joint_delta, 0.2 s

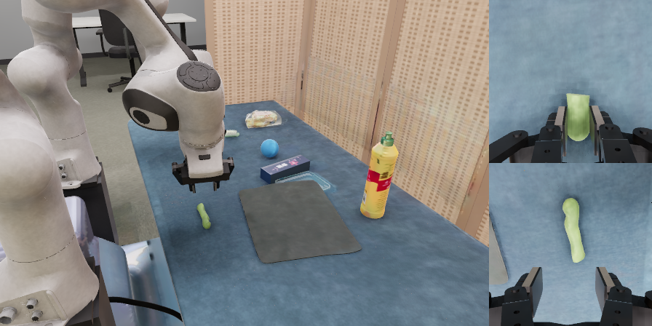R joints 16 -18 -2 -169 54 152 20, 325 -131 124, 8 42 -91, -99 15 -1, 42. L joints -19 14 12 -150 -45 159 79, 416 201 26, 1 -21 -98, -100 -2 0, 17. Camera 184 -825 573, 29 83 -48, 94 -33 0

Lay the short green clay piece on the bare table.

R500500501500500500501501 L502498498496497502503483
